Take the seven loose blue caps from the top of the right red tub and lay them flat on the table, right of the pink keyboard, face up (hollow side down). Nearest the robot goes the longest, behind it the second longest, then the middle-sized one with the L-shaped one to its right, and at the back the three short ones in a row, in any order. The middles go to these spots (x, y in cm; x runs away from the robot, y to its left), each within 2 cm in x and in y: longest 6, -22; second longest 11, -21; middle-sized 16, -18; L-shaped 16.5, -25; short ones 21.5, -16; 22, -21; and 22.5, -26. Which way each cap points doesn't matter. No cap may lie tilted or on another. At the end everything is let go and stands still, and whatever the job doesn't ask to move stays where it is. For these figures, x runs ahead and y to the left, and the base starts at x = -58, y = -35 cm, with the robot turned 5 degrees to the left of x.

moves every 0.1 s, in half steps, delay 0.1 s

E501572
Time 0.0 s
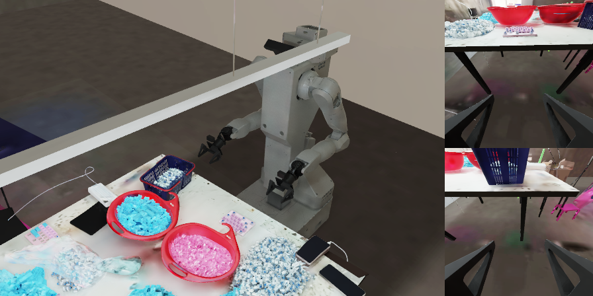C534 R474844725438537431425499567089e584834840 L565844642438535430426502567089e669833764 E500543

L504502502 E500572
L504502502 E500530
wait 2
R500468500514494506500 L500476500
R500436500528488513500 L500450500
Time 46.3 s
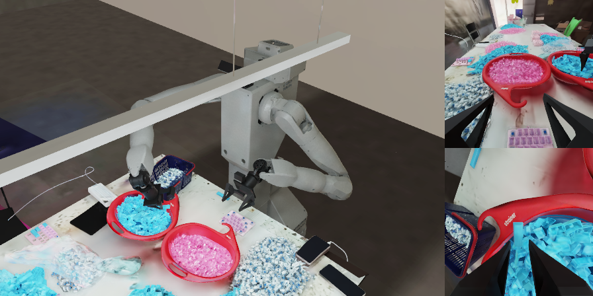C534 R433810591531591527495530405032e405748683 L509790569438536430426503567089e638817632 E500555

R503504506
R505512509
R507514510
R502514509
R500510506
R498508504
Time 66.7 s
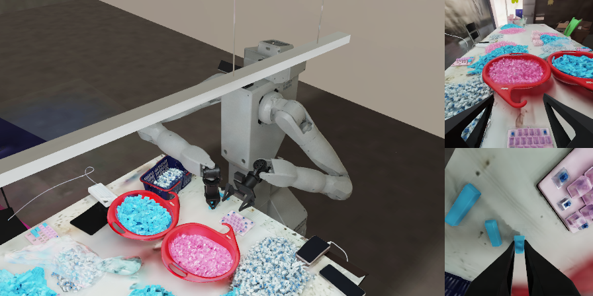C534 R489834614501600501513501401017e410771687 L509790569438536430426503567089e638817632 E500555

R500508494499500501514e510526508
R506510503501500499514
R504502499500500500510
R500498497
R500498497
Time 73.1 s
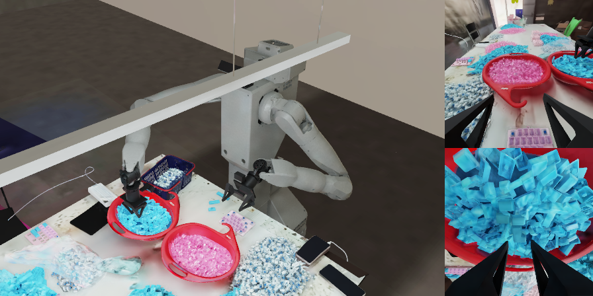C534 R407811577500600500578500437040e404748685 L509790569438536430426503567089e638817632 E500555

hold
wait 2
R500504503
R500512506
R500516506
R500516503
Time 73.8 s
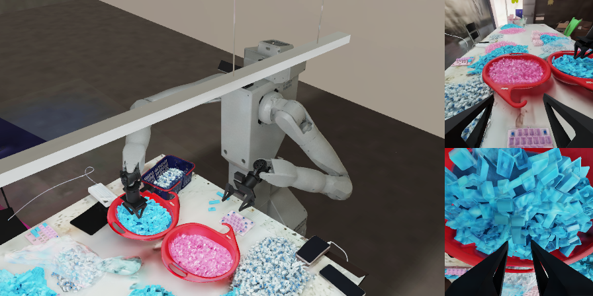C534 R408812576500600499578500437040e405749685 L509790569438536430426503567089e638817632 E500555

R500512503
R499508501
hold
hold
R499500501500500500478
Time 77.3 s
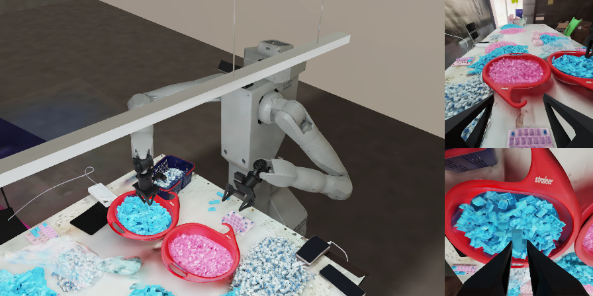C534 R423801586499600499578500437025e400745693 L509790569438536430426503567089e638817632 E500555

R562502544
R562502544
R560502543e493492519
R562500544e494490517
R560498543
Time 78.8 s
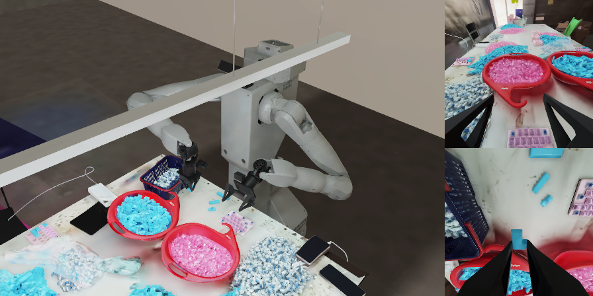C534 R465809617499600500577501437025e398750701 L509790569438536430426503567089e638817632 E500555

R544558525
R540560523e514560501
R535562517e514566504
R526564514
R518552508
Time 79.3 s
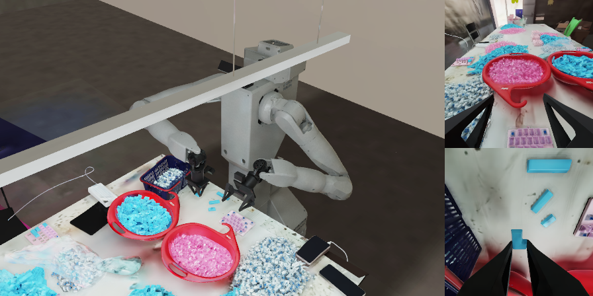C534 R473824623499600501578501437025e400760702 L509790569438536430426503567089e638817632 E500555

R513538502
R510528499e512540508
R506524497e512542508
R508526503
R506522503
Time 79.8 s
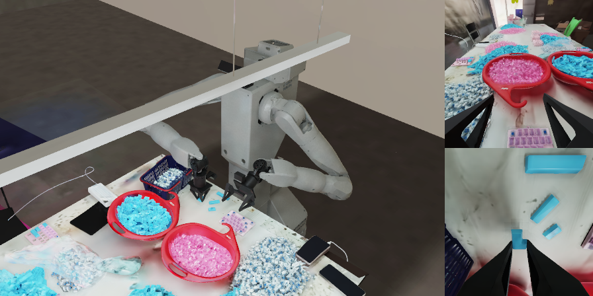C534 R474831623500600500577500437025e402768703 L509790569438536430426503567089e638817632 E500555

R502514496
R503510494e507520505
R504510496e508524506
R507516502
R504510499501500499514
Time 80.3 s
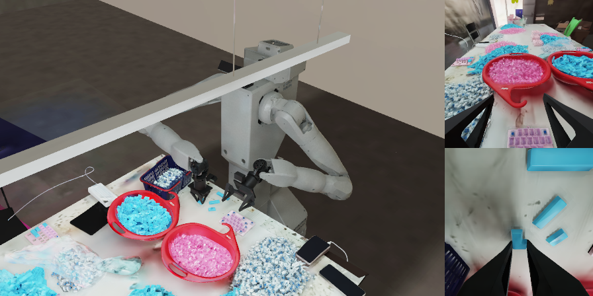C534 R475835623500600500577500437025e403772704 L509790569438536430426503567089e638817632 E500555

R502504496500500500514
R502500496499498499510
R503498497
R503498497
R503498497
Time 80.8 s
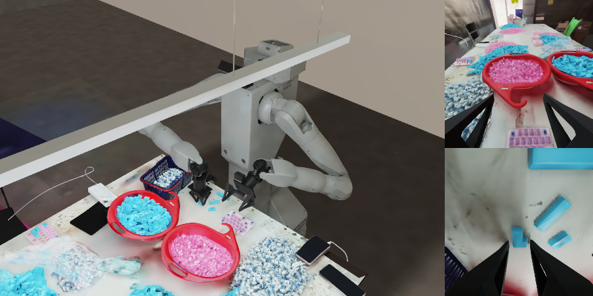C534 R474835623500600501577500437037e403772704 L509790569438536430426503567089e638817632 E500555

R504498496
R503498497
R504496496
R503498497
R503498497
R503498497
R503496497
R503496497
hold
R503482497
R503466497
R497440497
R490414492
R475398485
R461394478
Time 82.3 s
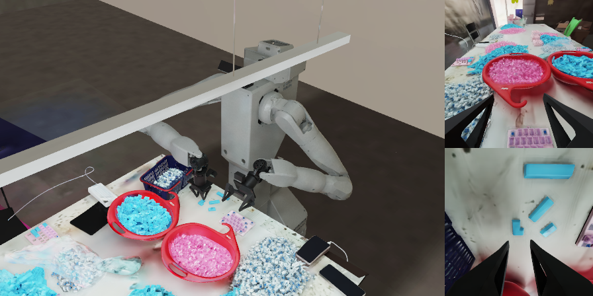C534 R475824622501600501578500437037e402767703 L509790569438536430426503567089e638817632 E500555

R442402472e476410497
R431410465e476400500
R421426461e479410503
R419440458
R425456462
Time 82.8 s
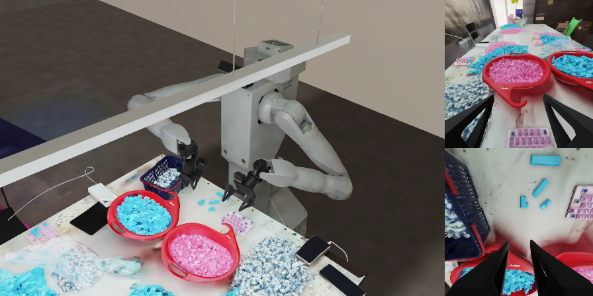C534 R462803615501600500579500438037e398751703 L509790569438536430426503567089e638817632 E500555

R434478468
R434492468e494468503
R429494467e496466501
R427488464
R428486462
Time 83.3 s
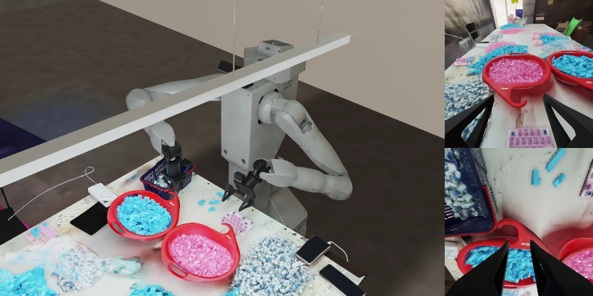C534 R443801607500600501579501438037e396744704 L509790569438536430426503567089e638817632 E500555

R432494464
R434496466
R435498464
R435496464
R437504463
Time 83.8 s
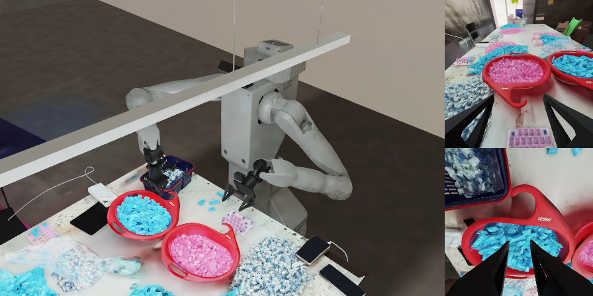C534 R427801600500600501578501437037e396743703 L509790569438536430426503567089e638817632 E500555

R444510465
R453514469
R471512480
R489520488
R497526494
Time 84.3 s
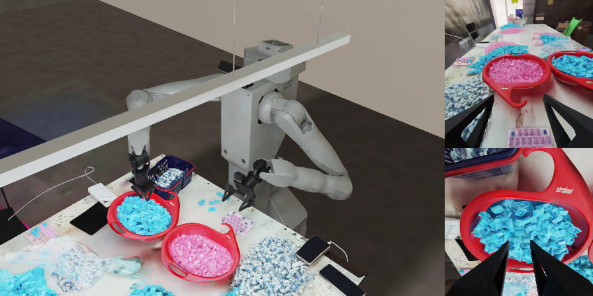C534 R414803593500600501577500436037e397744700 L509790569438536430426503567089e638817632 E500555

R503528497
R503526497
R500518497
R500512497
R501510499
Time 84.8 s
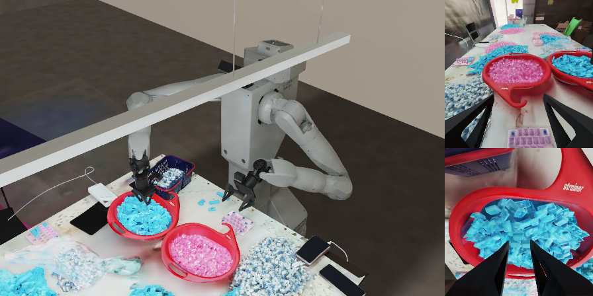C534 R415808593501600500577500437037e398747700 L509790569438536430426503567089e638817632 E500555

R503512497
R503514497
R503514497
R504508499
R501504499
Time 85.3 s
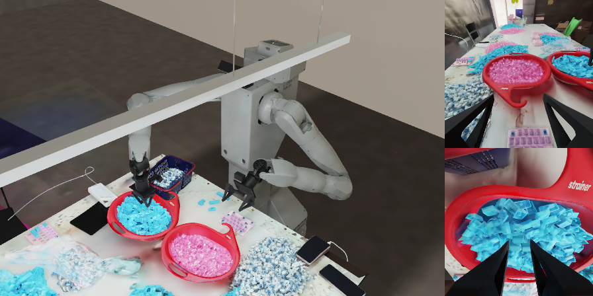C534 R415810593501600500577499437037e398748700 L509790569438536430426503567089e638817632 E500555

hold
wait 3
R503502500500494503494
R503504503500490503494
R503508503500492500500
R501512501
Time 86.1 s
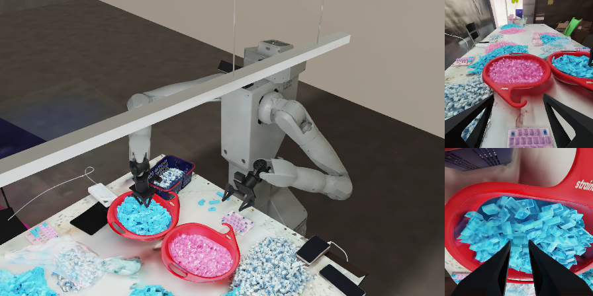C534 R414812592500600500580500440032e398749699 L509790569438536430426503567089e638817632 E500555

R499508501
R500508503
R500510500
R500512500
R501512501
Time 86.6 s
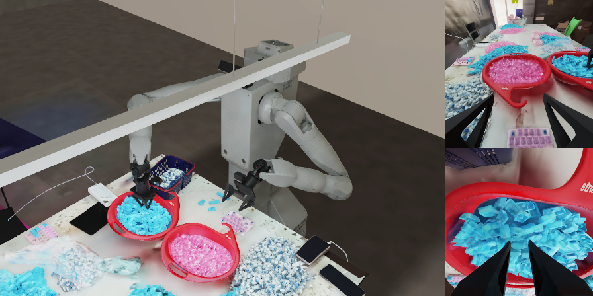C534 R415814593500600500580500441032e398750700 L509790569438536430426503567089e638817632 E500555

R501506501
hold
hold
hold
R500500500500500500482
R500500500500500500482
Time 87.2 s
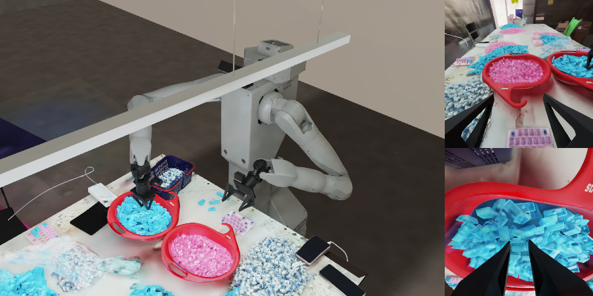C534 R415815592500600499581500441023e399750700 L509790569438536430426503567089e638817632 E500555

R501502501500500500491
R501502501500500500492
R501500501500500500492
R500500500500500500492
R499486501
R496472501
R496448501
R497430500
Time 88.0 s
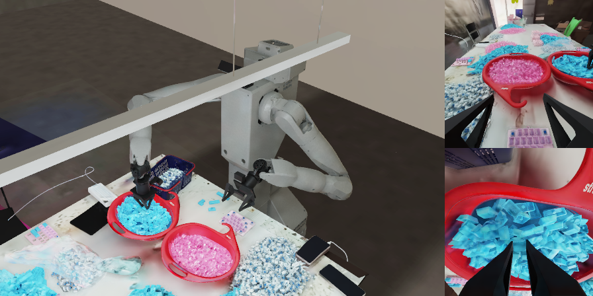C534 R415813593500600501581500441023e398749700 L509790569438536430426503567089e638817632 E500555

R501434499
R503444500
R498468504
R496486504
R494494503
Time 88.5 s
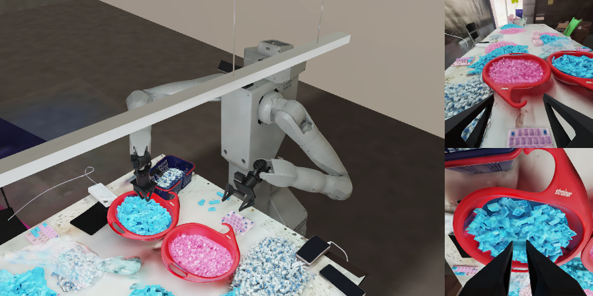C534 R416803592500600499582500442023e398744699 L509790569438536430426503567089e638817632 E500555

R497494503
R497494503
R496494501
R496494501
R497494503
R497494503
R497494503
R497494503
R497494503
R496494501
R496496501
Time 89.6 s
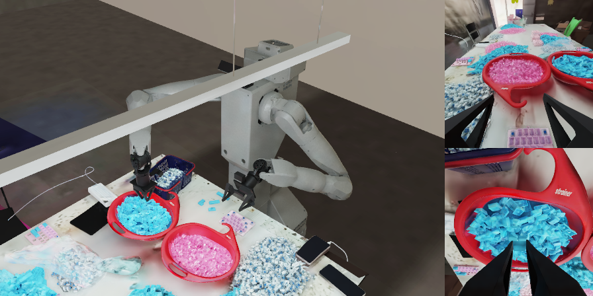C534 R416803592500600499581500442023e398744699 L509790569438536430426503567089e638817632 E500555

hold
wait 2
R530498503
R561498507
R561498504
R561498504
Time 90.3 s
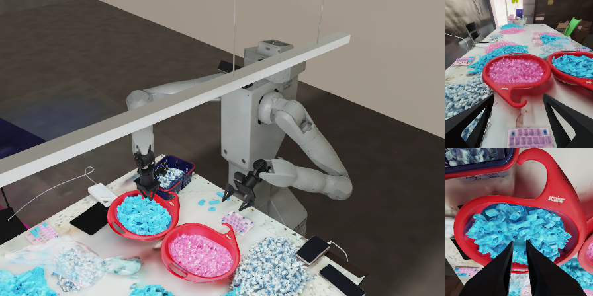C534 R422802594499600499581500441023e398744700 L509790569438536430426503567089e638817632 E500555

R566498505
R575498505
R586498506
R583500506
R582502507
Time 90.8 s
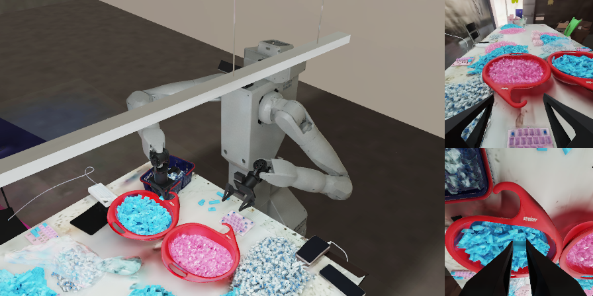C534 R439802595499600499580500440023e399744696 L509790569438536430426503567089e638817632 E500555

R582502507
R582502507
R582500507
R582502507
R582504507
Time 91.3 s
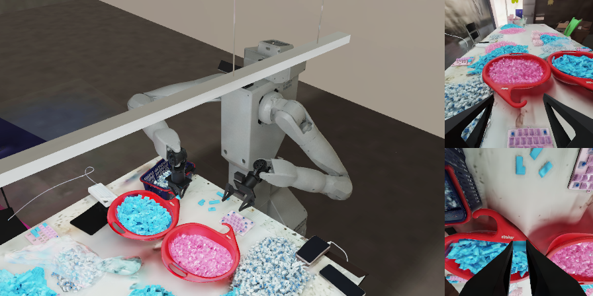C534 R457802597499600499580500440023e401745690 L509790569438536430426503567089e638817632 E500555

R580506508
R576520507
R570536506e520514466
R566544505
R556552506
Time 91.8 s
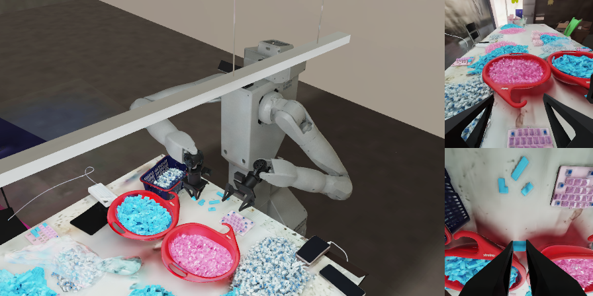C534 R472807599499600500580501440023e405748684 L509790569438536430426503567089e638817632 E500555

R548560502
R541564503
R531568504e520562492
R521560500e518564499
R515556502
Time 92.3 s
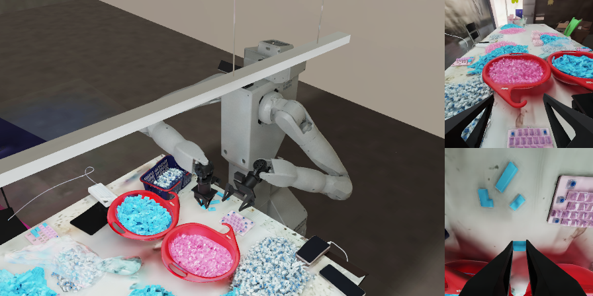C534 R481822600499600500581500441023e409757680 L509790569438536430426503567089e638817632 E500555

R511544503
R510528496
R509522495e511536503
R506518495e513538505
R507522502
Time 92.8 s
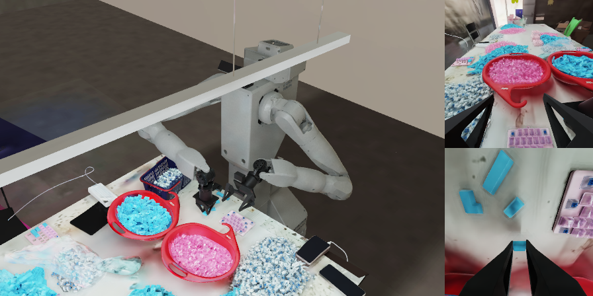C534 R482830600499600499580500440023e411765681 L509790569438536430426503567089e638817632 E500555

R504522504
R503512500
R503510497
R503512497e508522503
R503510497500500500515e508522503
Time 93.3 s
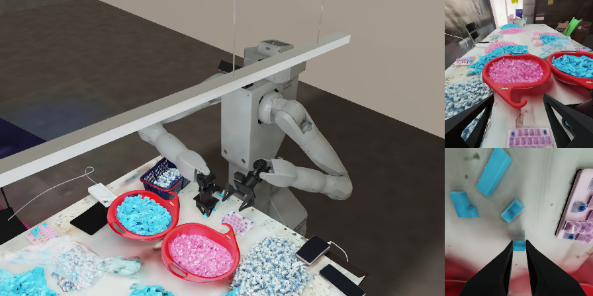C534 R482834600499600499580500441023e412770682 L509790569438536430426503567089e638817632 E500555

R506512503503500497515
R504502499501500499511
hold
hold
hold
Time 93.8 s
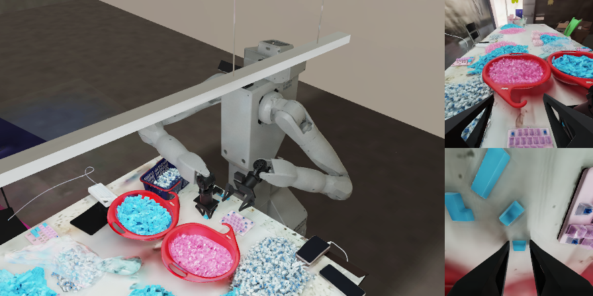C534 R483836601500600501580501440036e413772682 L509790569438536430426503567089e638817632 E500555

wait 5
R500482500
R500466500
R497448500500516500492
R494436497497532500492
R490428498499538501495
R486422499500538500500
R473420497500540500500e476430500
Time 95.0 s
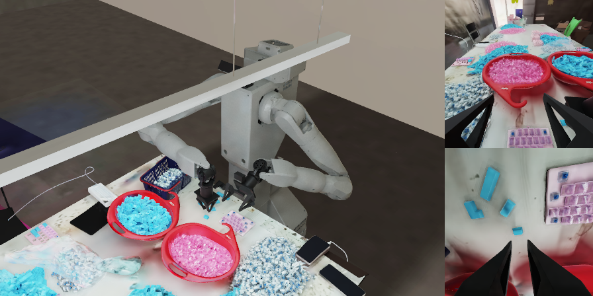C534 R483823600500600501567501425027e412767681 L509790569438536430426503567089e638817632 E500555

R465420497499540501500e472416501
R449416492498542504500e470414508
R444420492497542503500
R434438490499540501500
R427454494500540500500e475440528
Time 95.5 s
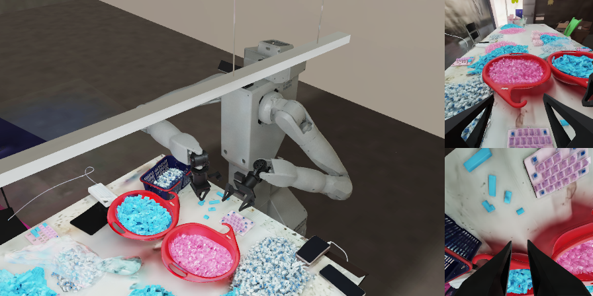C534 R475804598500600499537499407027e407753682 L509790569438536430426503567089e638817632 E500555

R421474493500540500500e474442531
R413482490500540503500
R435484488499528501500
R442494493500526500500
R435498494500532500500e487478525
